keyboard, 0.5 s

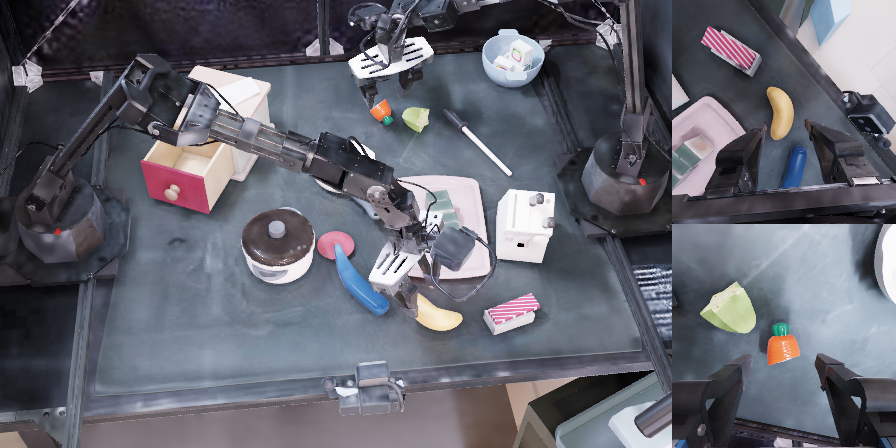R 85 1032 1176, -9 98 19, -90 0 -44, 55. L 126 1036 733, 34 91 -22, -55 0 -84, 54. Camera 1093, 0 76 65, 100 1 0

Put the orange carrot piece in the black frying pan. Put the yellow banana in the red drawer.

R> a5 f38 w8 L> d14 f36 s8
